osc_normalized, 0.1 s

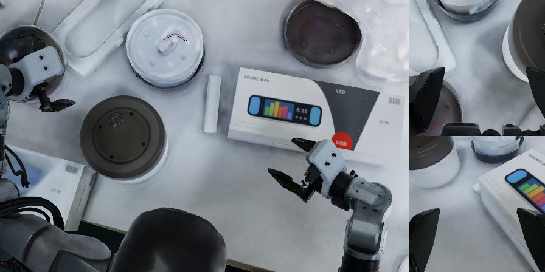R 278 -115 170, 27 85 -45, 90 -39 -19, 70. L 289 329 173, 40 -40 -82, -77 -63 -6, 77. Camera 105 -11 978, 20 6 -98, 30 -96 0

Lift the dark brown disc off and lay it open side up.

[0.006, 0.051, -0.014, 0.015, -0.008, 0.049, -0.63, -0.027, 0.015, -0.007, 0.005, -0.001, -0.022, -0.88]
